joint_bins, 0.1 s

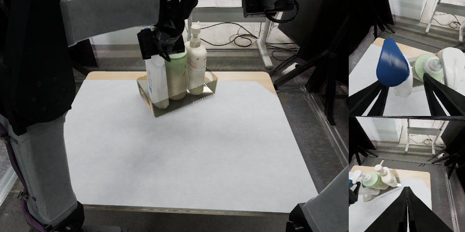R joints 8 95 96 -43 0 0, 463 -162 323, 75 11 -66, 14 -99 0, 0. L joints -29 110 96 -42 -33 -39, 464 76 218, 67 25 -70, 34 -94 -1, 62. Camera -77 -2 543, 66 5 -75, 4 -100 -3

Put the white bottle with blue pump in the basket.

128 128 128 128 128 128 0 125 127 138 116 127 125 176
